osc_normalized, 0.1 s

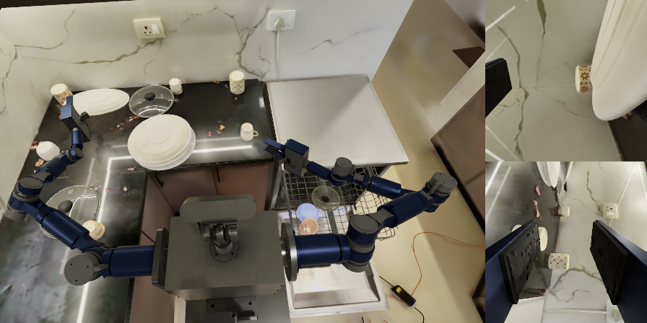R 461 -178 140, 66 74 -14, 9 10 99, 40. L 746 695 142, 95 32 -7, -6 -2 -100, 85. Camera -167 -45 1032, 53 -2 -85, -6 -100 -1

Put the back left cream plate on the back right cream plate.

[0.000, 0.000, 0.000, 0.000, 0.000, 0.000, 0.06, 0.000, 0.000, 0.000, 0.000, 0.000, 0.000, -1.00]
